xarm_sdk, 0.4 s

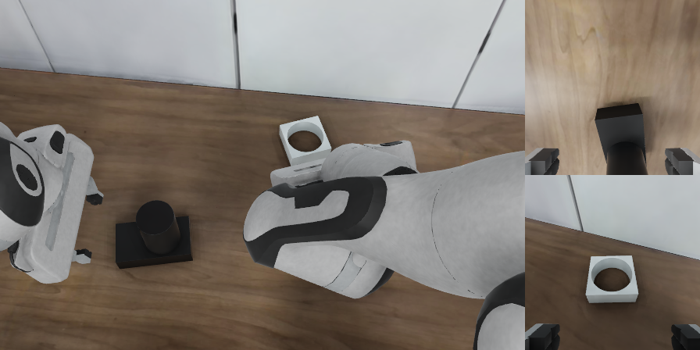R 568 -91 89, 60 24 -77, 37 -93 0, 77. L 414 246 108, 3 -38 -92, 100 8 -1, 78. Camera 100 -42 861, 49 6 -87, 12 -99 0
right.set_servo_cartesian([568.4, -90.7, 89.0, 180.0, -39.9, 21.9])
right.set_gripper_position(841)
left.set_servo_cartesian([413.6, 245.6, 107.6, -179.7, 22.3, 94.7])
left.set_gripper_position(850)

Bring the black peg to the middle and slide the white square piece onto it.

right.set_servo_cartesian([579.2, -84.7, 79.5, 179.8, -41.4, 23.3])
right.set_gripper_position(848)
left.set_servo_cartesian([417.7, 241.8, 93.2, -179.8, 24.1, 100.8])
